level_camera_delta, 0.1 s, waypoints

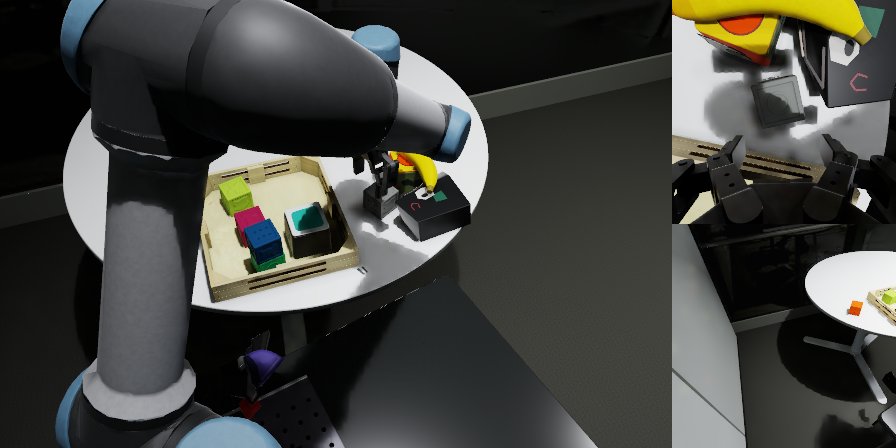R 56 754 759, 0 100 0, 52 -1 -85, 67. Camera 854, -1 76 65, 100 1 0

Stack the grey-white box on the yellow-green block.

R508506504500500500501
